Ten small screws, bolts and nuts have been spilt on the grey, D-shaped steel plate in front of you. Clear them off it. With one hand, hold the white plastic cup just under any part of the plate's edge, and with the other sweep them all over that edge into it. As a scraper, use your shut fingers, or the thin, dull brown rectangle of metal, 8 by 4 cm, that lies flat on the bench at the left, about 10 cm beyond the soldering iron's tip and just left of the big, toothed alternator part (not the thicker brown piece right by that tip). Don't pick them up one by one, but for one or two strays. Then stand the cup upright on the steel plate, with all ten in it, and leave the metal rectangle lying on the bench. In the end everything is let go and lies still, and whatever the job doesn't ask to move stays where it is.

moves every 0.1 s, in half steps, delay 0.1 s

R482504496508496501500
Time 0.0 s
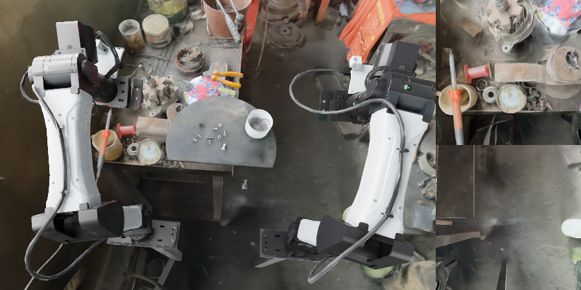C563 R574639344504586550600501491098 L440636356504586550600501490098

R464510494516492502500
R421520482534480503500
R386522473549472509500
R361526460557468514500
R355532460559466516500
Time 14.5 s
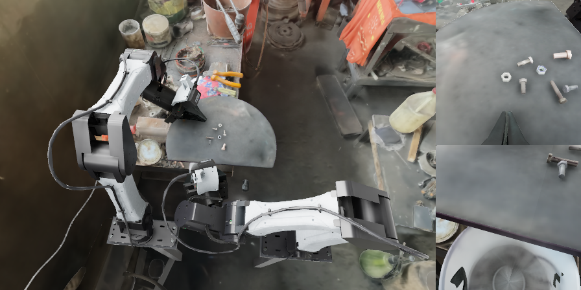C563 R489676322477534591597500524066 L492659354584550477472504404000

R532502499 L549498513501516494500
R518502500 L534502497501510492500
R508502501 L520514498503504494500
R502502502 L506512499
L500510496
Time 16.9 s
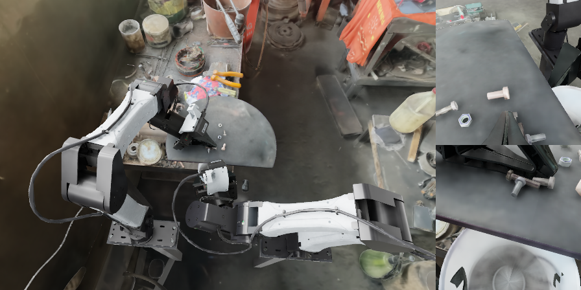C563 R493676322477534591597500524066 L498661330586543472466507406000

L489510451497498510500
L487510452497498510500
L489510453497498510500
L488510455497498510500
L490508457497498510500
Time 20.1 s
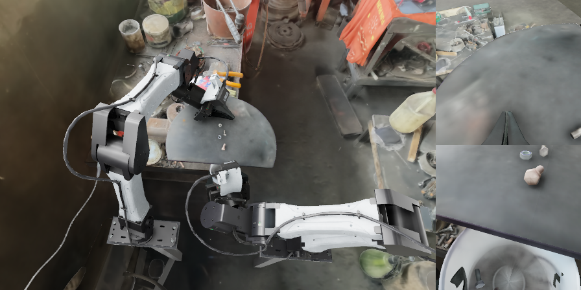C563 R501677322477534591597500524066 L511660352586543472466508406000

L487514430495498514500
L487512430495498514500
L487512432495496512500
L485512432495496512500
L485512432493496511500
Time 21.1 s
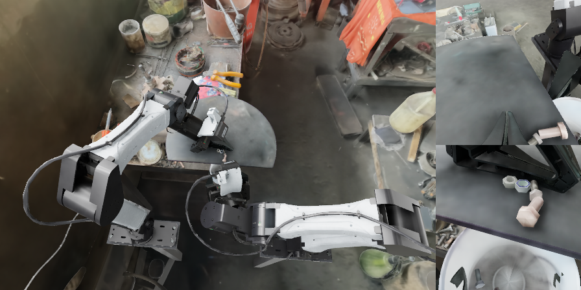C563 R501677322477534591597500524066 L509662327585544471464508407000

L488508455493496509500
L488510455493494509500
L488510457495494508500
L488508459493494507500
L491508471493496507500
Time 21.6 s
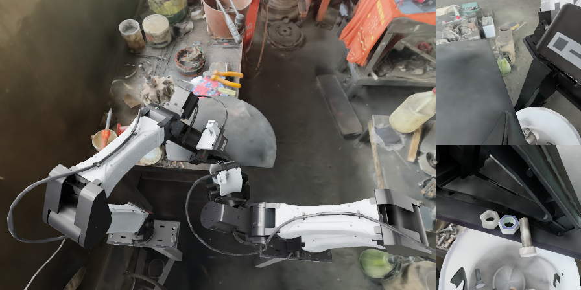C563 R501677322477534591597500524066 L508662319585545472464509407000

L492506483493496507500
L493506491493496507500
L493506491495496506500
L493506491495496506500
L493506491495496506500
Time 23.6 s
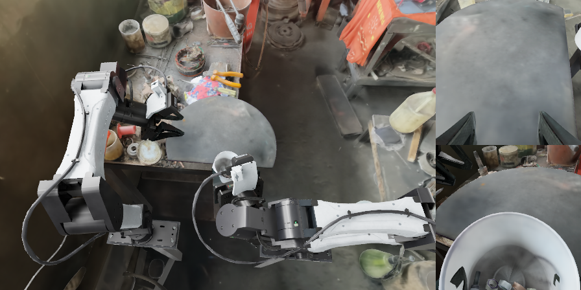C563 R506651320466530589594511532066 L473647343581557514516502401067

R537528590501478470500 L449452531512474499531
R512534563499472472500 L474460516508484497516
R492534537496468478500 L487462507509490495506
R478534516495470485500 L496462504507494493500
R479534508497476492500 L496462502507494493500
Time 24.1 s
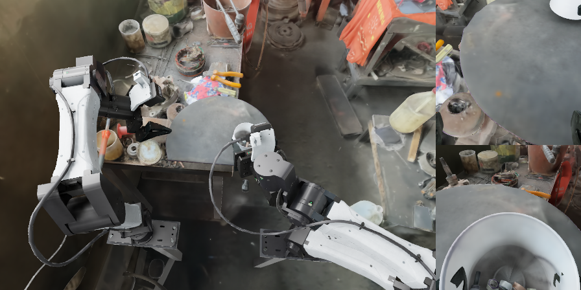C563 R516655336468532589594501533066 L467646347578559522524504403097

R480536502496482496500 L496464502509494493500
R484538498496486496500 L498462502511494493500
R486524497496490498500 L502466500509496493500
R488514497496492498500 L504472496507498495500
R488504497498494500500 L505480494504498496500
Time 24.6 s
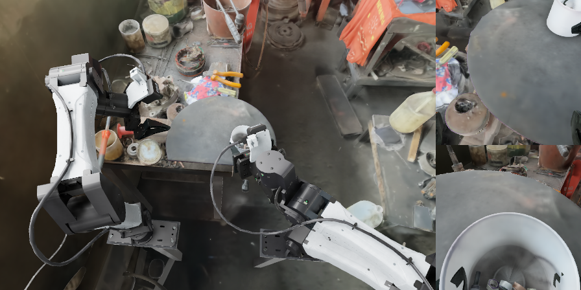C563 R515660337464533587592499538066 L466643347579557525526505404097

R490504497 L502490496
R490504499 L500496498
R490504499
R492504497
R494502497
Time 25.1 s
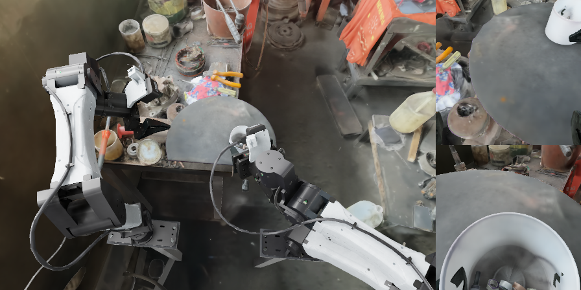C563 R514660336463533587592500539066 L466641347579555526527507404097

R496502498
hold
R498504500500500500533
R498506500500500500533
R503498494500500498518
R507490487
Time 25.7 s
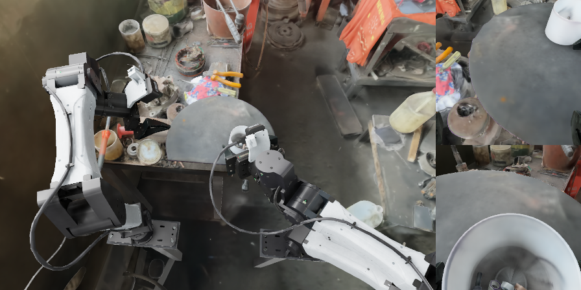C563 R514660337462533586592500540098 L466641347579555526527507404097

R517466468
R525434454
R545400446507504509500
R563384448509510513500
R577392455509512515500
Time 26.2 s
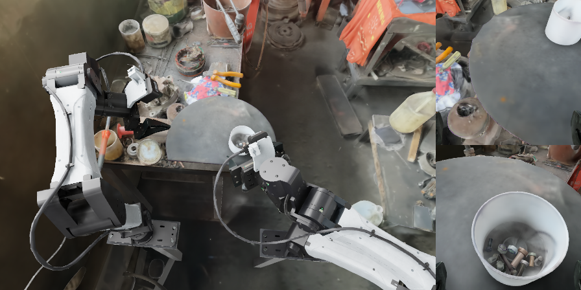C563 R519654325460539583589495545098 L466641347579555526527507404097

R578404463509512515500
R565430474507512513500
R548444483507510511500
R531462493505508509500
R522470496503508508500
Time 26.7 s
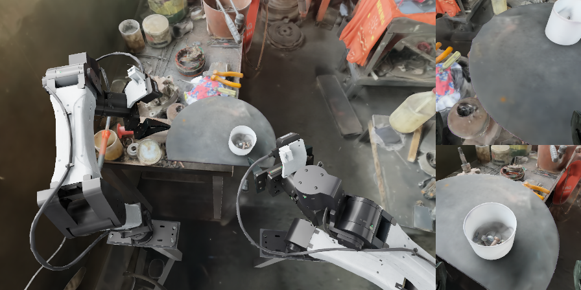C563 R529644320461536585590497543098 L466641347579555526527507404097

R518476498503506508500
R516476498503506508500
R514478499503506508500
R514478497503504508500
R512482499503504506500
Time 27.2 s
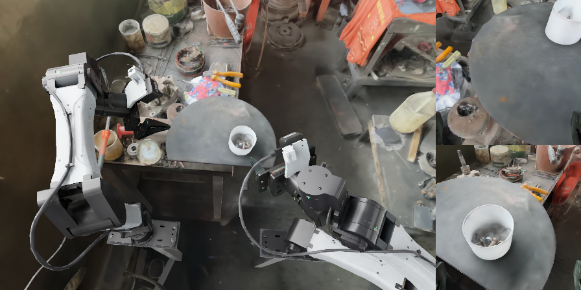C563 R529642320461535585591498542098 L466641347579556526527507404097

R510488499502504504500
R504496500
hold
hold
hold
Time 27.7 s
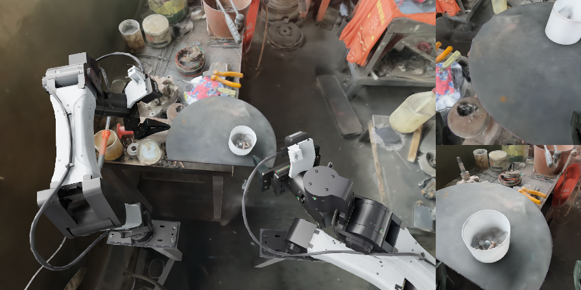C563 R531641319462534586591499541098 L466641347579556526527507404097

hold
hold
hold
hold
hold
hold
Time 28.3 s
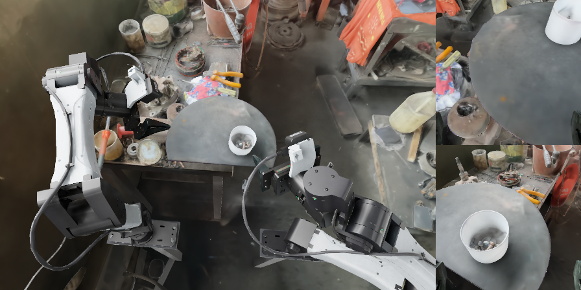C563 R531640320462534586591499540098 L466641347579556526527507404097

hold
hold
hold
hold
hold
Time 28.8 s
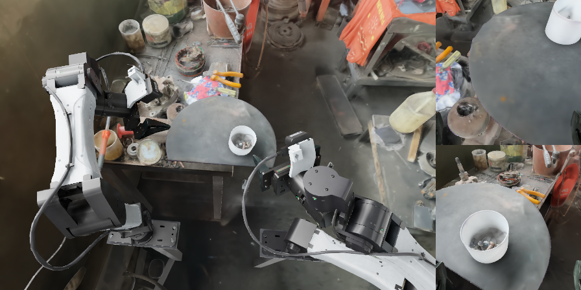C563 R531640320462534586591499540098 L466641347579556526527507404097

done
